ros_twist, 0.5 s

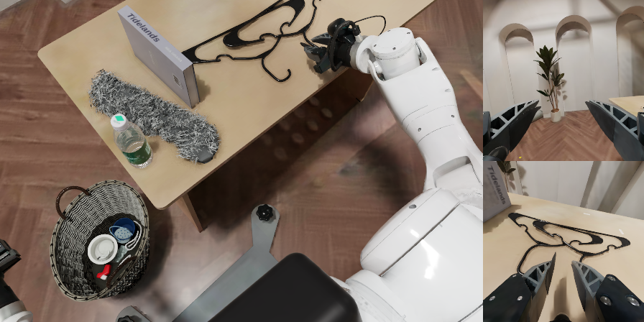R 487 -548 71, 83 4 -56, 15 -98 15, 27. L 491 310 182, 99 9 8, 10 -99 -12, 79. Camera 84 -18 809, 31 -24 -92, -61 -79 0

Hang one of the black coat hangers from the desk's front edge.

right_twist: {linear: {x: -0.001, y: -0.068, z: -0.030}, angular: {x: -0.13, y: 0.18, z: 0.03}}
right_gripper: {position: 0.026}
left_twist: {linear: {x: 0.000, y: 0.000, z: 0.000}, angular: {x: 0.00, y: 0.00, z: 0.00}}
left_gripper: {position: 0.079}
